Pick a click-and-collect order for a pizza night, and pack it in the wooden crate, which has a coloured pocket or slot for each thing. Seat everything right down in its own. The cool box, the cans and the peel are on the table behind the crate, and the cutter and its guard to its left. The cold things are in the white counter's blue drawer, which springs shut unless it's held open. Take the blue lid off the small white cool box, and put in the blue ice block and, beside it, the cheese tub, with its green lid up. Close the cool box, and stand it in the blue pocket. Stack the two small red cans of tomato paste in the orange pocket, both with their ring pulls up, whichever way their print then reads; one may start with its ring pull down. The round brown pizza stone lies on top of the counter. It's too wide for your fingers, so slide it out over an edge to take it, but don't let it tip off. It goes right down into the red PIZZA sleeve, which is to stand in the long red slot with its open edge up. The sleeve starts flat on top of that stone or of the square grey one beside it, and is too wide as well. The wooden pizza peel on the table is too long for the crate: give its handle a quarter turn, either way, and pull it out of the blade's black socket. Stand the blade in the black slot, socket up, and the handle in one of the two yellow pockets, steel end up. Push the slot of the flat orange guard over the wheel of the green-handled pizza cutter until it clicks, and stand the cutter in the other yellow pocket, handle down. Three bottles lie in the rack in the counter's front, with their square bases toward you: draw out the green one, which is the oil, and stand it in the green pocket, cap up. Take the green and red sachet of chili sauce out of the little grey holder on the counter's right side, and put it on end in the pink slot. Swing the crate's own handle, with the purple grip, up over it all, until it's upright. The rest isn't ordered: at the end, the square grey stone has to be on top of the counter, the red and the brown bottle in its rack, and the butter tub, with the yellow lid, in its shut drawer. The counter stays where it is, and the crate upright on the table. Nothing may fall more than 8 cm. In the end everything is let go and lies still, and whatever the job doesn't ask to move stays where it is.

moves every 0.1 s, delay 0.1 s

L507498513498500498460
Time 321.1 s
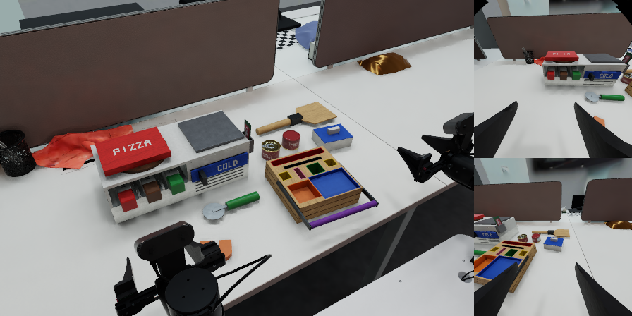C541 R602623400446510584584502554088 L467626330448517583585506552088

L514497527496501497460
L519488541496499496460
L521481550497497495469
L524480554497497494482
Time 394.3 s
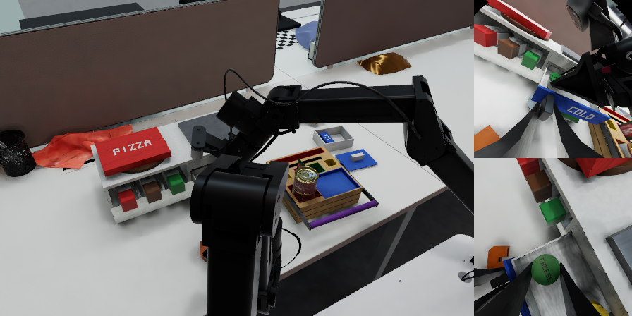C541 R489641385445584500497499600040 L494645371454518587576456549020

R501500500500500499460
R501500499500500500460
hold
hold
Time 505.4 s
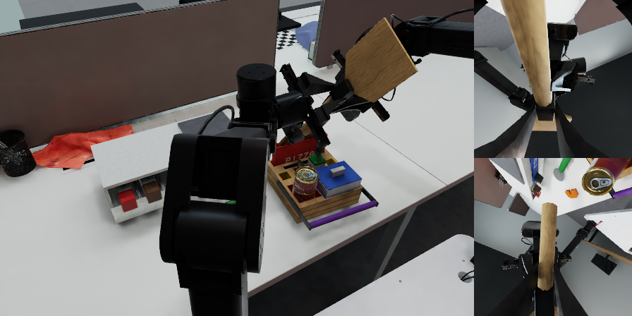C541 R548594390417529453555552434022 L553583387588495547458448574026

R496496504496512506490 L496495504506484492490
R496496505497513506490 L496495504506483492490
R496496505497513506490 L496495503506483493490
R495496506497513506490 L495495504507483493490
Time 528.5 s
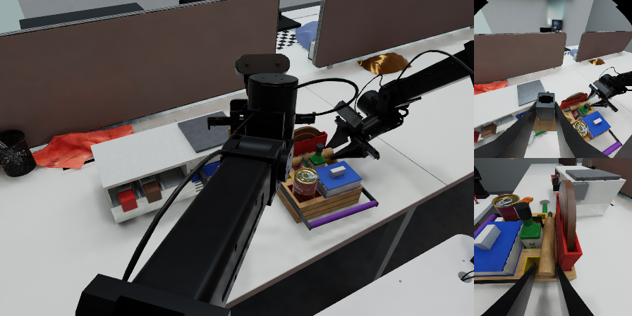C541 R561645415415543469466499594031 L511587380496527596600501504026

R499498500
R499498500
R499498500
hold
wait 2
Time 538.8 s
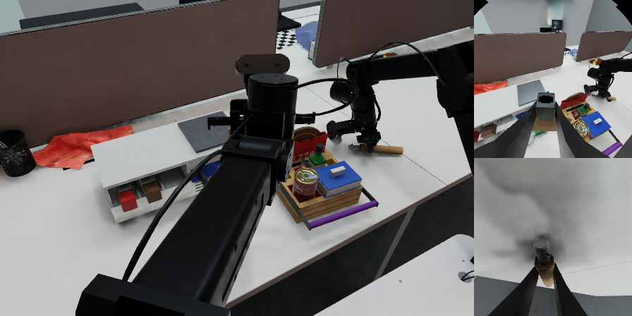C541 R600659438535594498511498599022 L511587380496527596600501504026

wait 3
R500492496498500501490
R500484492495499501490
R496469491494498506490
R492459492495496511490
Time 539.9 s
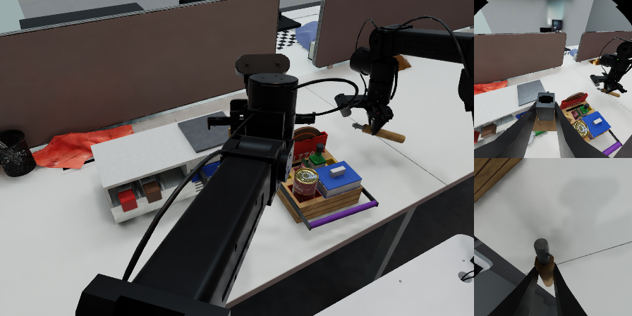C541 R596639435502599489505510599022 L511587380496527596600501504026

R472467487496491536490
R468470486497491537490
R465474483497492537490
R464476481496492537490
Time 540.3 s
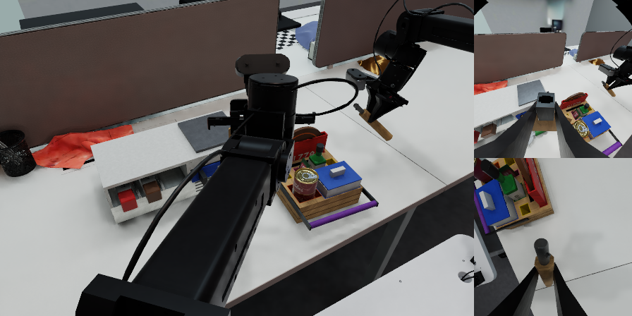C541 R586627430455587481490516598022 L511587380496527596600501504026

R463477477496492537490
R462477476496492538490
R463476476496492538490
R464476475495492538490
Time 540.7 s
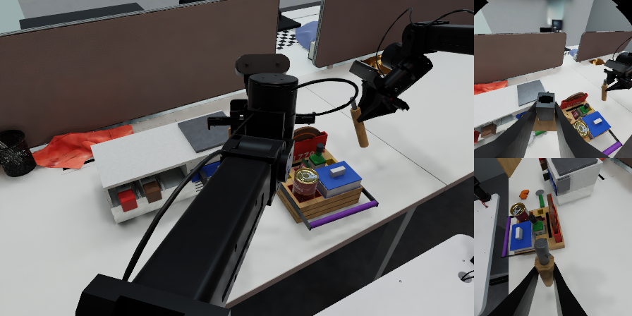C541 R574622422423558471475515596022 L511587380496527596600501504026

R466477475496493536490
R467479476496493535490
R479501484496495520490
R491522490495497507490
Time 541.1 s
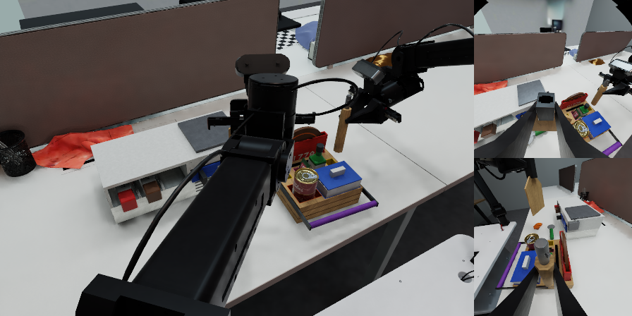C541 R564618414411527463464509593022 L511587380496527596600501504026

R498519496
R498505499
R497497500
R497497500
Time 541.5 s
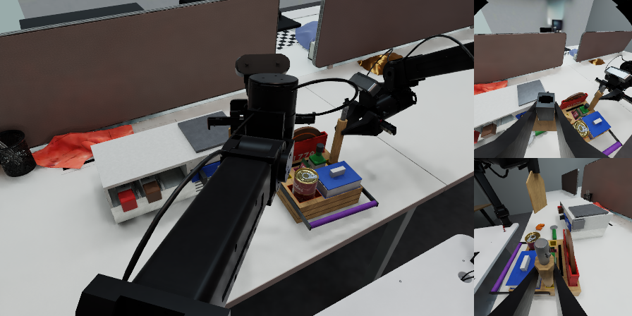C541 R563624412411524460462511592022 L511587380496527596600501504026

R497497500
R498497499
R498497500
R498497500
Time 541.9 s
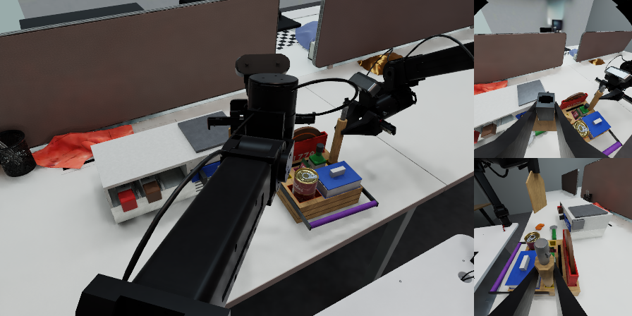C541 R563624412411524460462511592022 L511587380496527596600501504026

R499498500
hold
hold
hold
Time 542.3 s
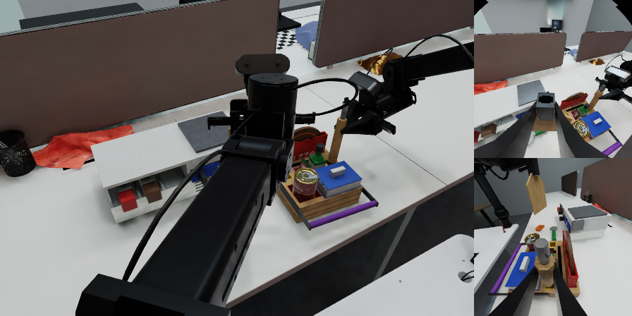C541 R563623412411523460462511592022 L511587380496527596600501504026

hold
R499502500
R499504500
R499506500
R500507500
R500505501
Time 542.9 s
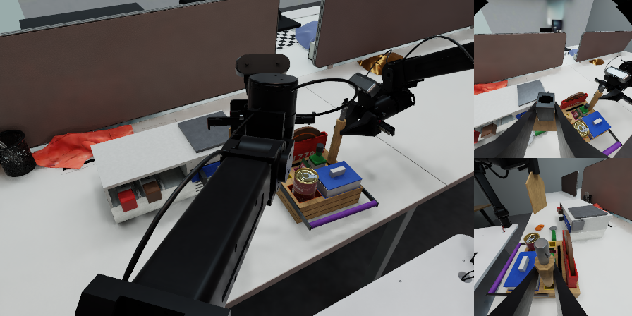C541 R562625412411523460462511592022 L511587380496527596600501504026

R501504501
R501503502
R501502503
R502501503
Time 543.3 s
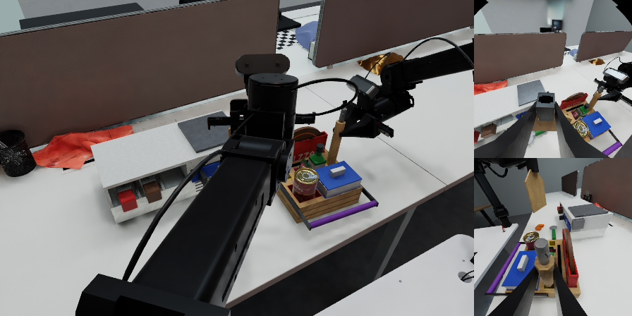C541 R562626412411522460462511592022 L511587380496527596600501504026

R503501503
R503502504
R503504505501500498490
R501505504504500497490
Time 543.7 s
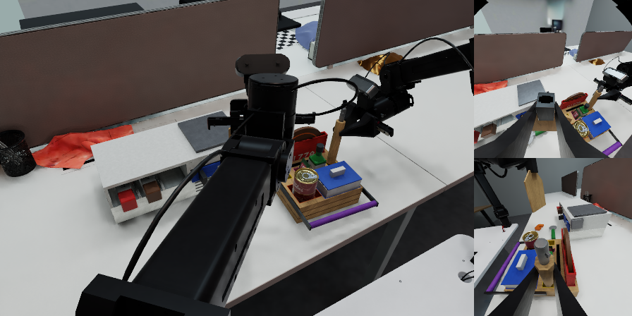C541 R563626413411522460462512592022 L511587380496527596600501504026

R501506503507501497490
R500507501511501496490
R499507500513501495490
R499507500512500495490
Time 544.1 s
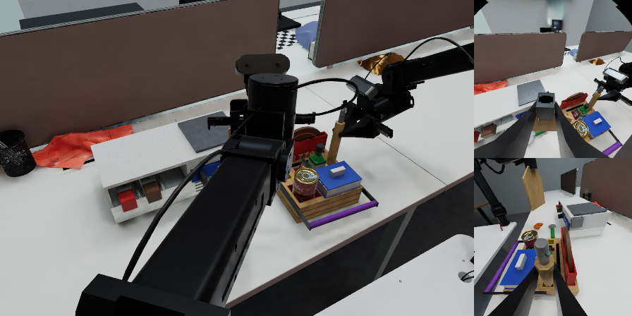C541 R562626412411525462463509592022 L511587380496527596600501504026

R499506500511500495490
R499506500509501496490
R499506499508501497490
R499506499507501497490
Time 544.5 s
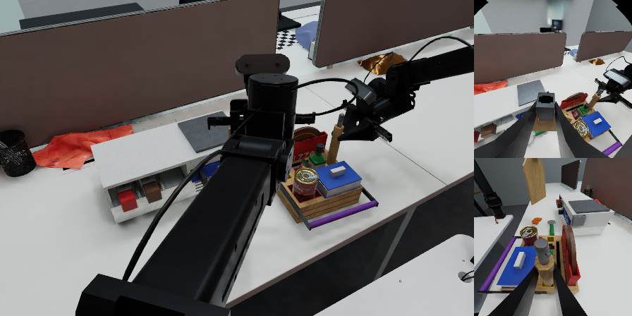C541 R561628410412532465463502593022 L511587380496527596600501504026

R500504499506500497490
R501504500504500498490
R501505499502500500490
R501507499
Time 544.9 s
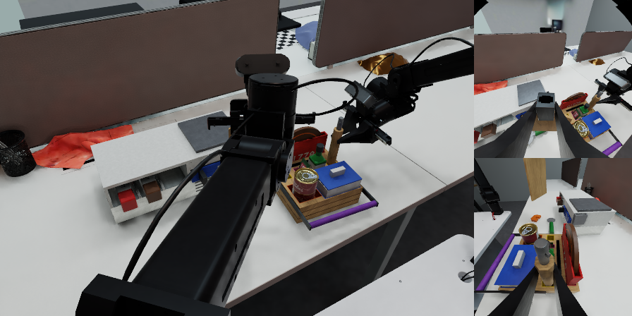C541 R561629410413534465463499593022 L511587380496527596600501504026

R501507500
R500508501
R500509501
R500510501
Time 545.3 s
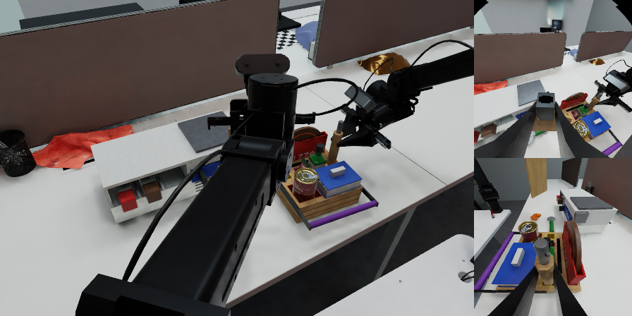C541 R561631409412534466463499593022 L511587380496527596600501504026

R500509501
R501509501
R501509501
R500510501
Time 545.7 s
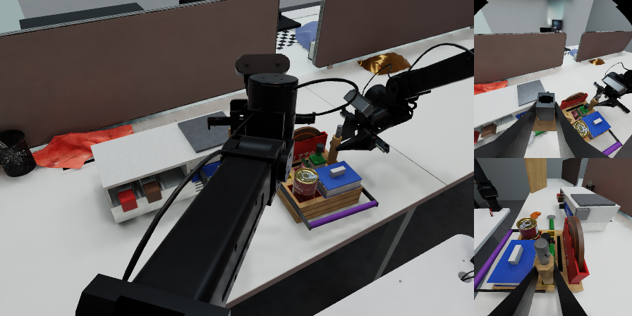C541 R561634409412534466463498593022 L511587380496527596600501504026

R500510501
R500509501
R501509501
R501506501
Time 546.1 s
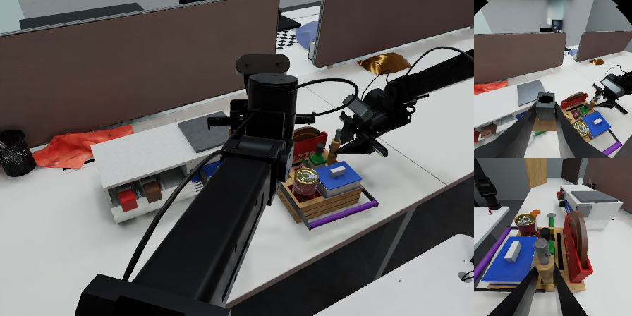C541 R561637409412534466463498593022 L511587380496527596600501504026

R500504501
R500503501
R501503501
R501503501
R500503501
R500503501
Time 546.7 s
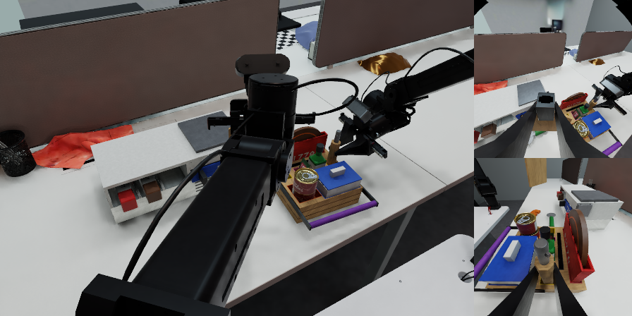C541 R561637409412533465463498593022 L511587380496527596600501504026

R501503501
R501503501
R501503500
R500503500
R501503501
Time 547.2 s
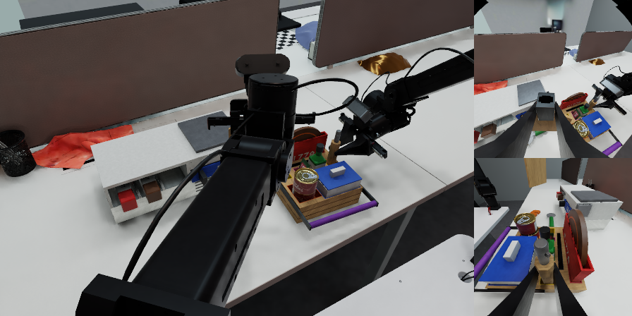C541 R561637409412533466463499593022 L511587380496527596600501504026

R501503501
R501503501
R501503501
R501503501
R500502500
R500502500500500498514
R501502501500500498512
R500501500500500499509
R498491498498500504500
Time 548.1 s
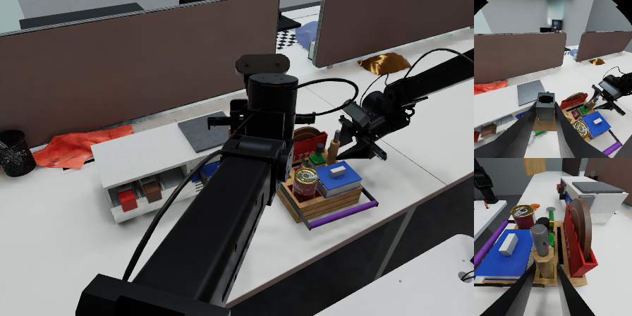C541 R562641410414539466463498593032 L511587380496527596600501504026

R498490498498500504500
R498491499498500504500
R505491501 L504497510502492497490
R511491504 L507494520504484495490
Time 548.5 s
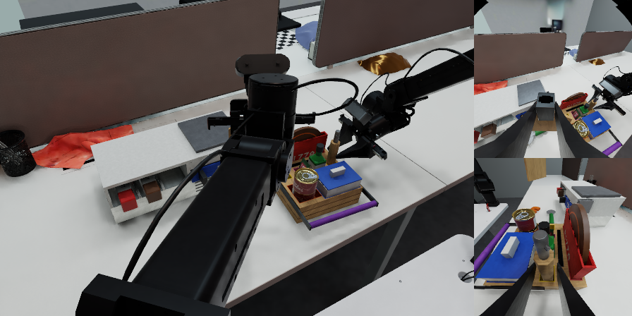C541 R562639410413535466463498593033 L512587380494527596600501506026

R520490508499501500500 L520494531504481493490
R526489511499502500500 L529494536504480493490
R528494519499512502500 L537496539503482493490
R527499525498520504500 L539496539503483493490
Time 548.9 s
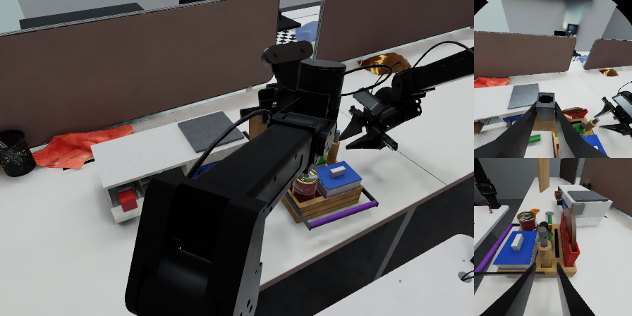C541 R571635415410534471469499595033 L525587395474524593596494529026

R522501532499526505500 L535503533504488493490
R518501535499528506500 L532512528504492494490
R509499525500518504500 L524521520503496496490
R503496515500508502500 L519527512503499498490
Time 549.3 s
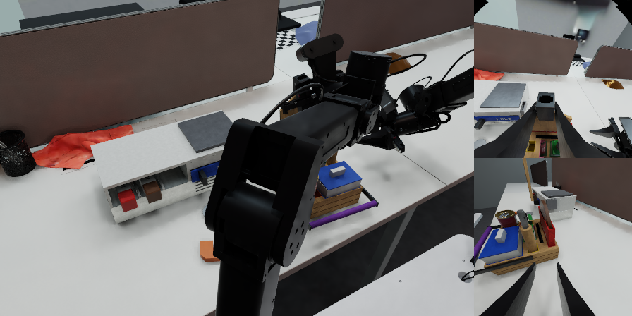C541 R578636423404529497497499600033 L537591406466523591592487538026

R500498505 L511528506
L507529504501500500490
L503531501499500501490
L500533499498500502490
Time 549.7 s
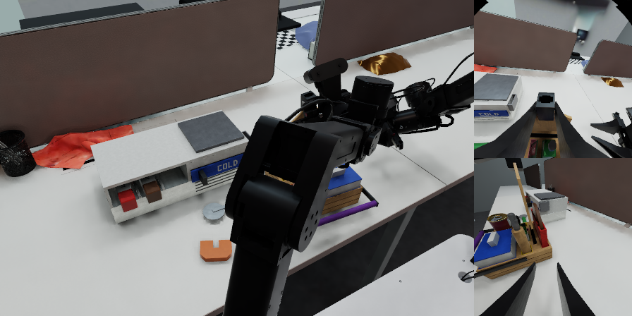C541 R579635426404528501501500600033 L542603409466522592592486537026

L499521499
L499507500
L499497500
L499498500
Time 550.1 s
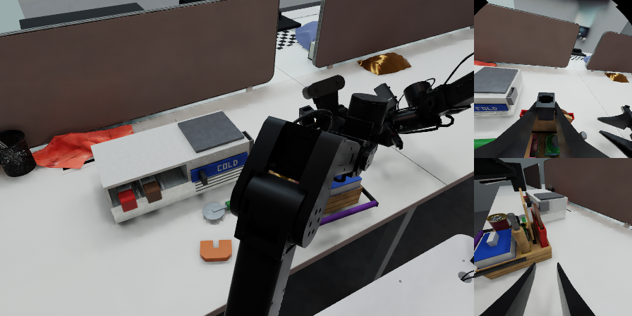C541 R579635426404528501501499600033 L542610409466523591592488537026

hold
hold
L499501499
L499503499
L499504500
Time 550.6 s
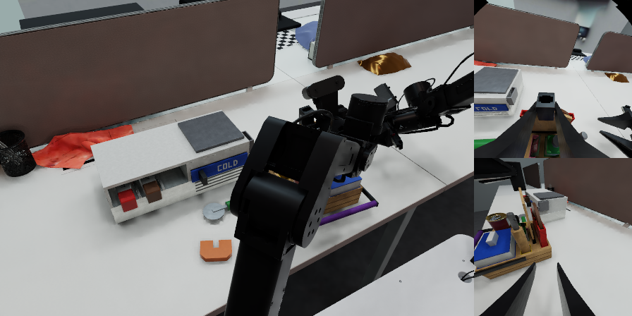C541 R579635426404528502501499600033 L542611408466523591592488537026

L500505500
L500506500
L499507500
L497506499
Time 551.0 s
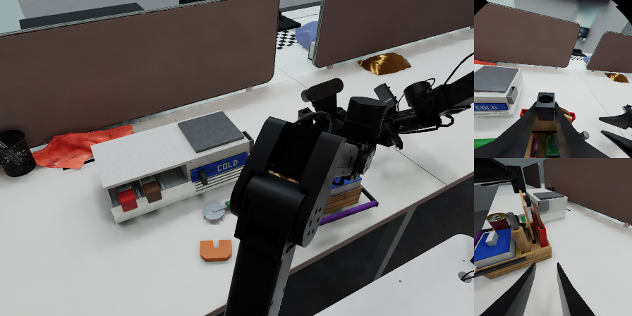C541 R579635426404529502501499600033 L541612408466523591592488537026

L495504499
L496503499499499502490
L497502498498499504490
L498502499498498506490
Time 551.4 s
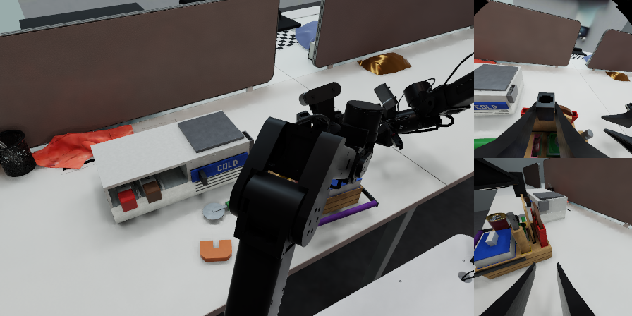C541 R579635426404529502501499600033 L541614408467523591592488537026

L499503499497498507490
L500504500497497508490
L500505501497497508490
L501506501497497507490
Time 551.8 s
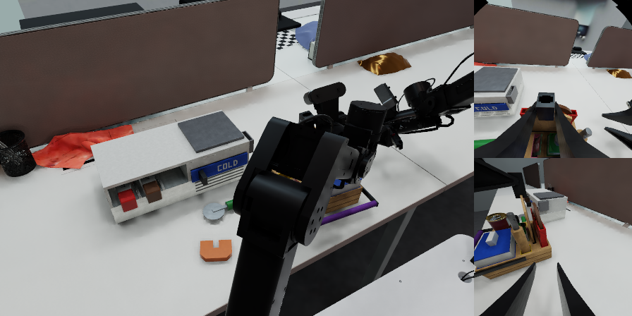C541 R579635426404529502501499600033 L542614409466523591593493536026

L502506502497498506490
L501506502497498504490
L501506501498499503490
L502506501500499501490
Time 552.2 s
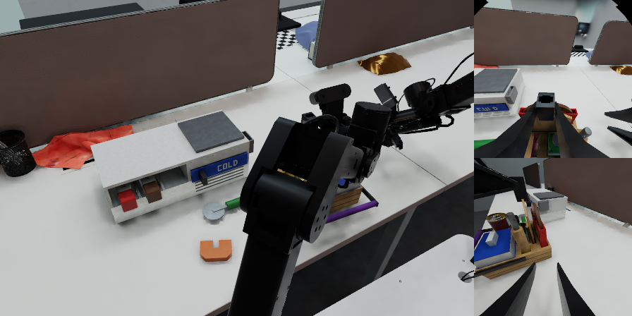C541 R579635426404529502501499600033 L544616409464523590593499537026

L502505501
L501506500
L500506500499499501490
L500506500
